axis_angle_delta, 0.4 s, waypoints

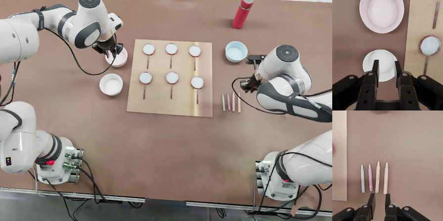R 315 -357 177, 6 0 -100, 8 -100 0, 19. L 435 290 202, 1 0 -100, 2 -100 0, 24. Camera -150 0 1206, 31 2 -95, 7 -100 1

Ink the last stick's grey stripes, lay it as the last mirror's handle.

done
